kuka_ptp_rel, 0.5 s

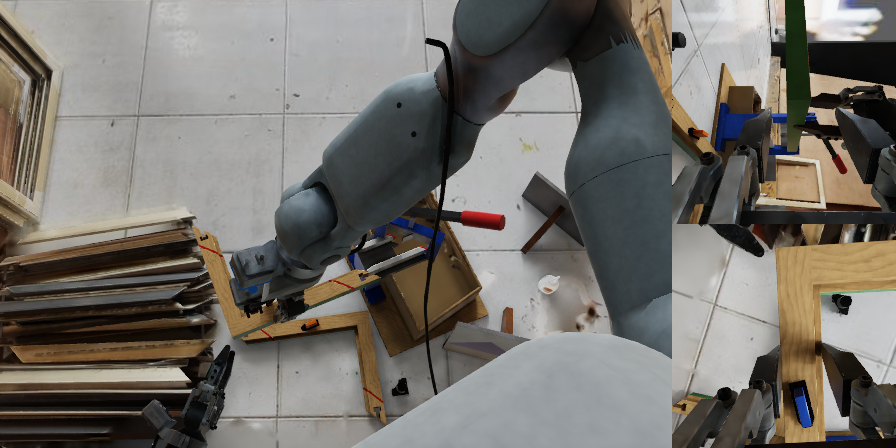R joints 29 72 -111 96 81 -22 -2, 375 -16 174, 3 27 -96, 99 -12 -1, 30. L joints 73 -60 3 -65 -92 20 53, 351 76 168, 63 -77 0, 0 0 100, 46. Camera 105 27 1190, 32 -18 -93, -50 -87 0

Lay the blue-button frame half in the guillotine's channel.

R: GRIP(0.0)
L: PTP_REL {A1 -2.43, A2 -2.36, A3 0.63, A4 0.93, A5 0.24, A6 0.07, A7 -2.53}
L: GRIP(42.1)
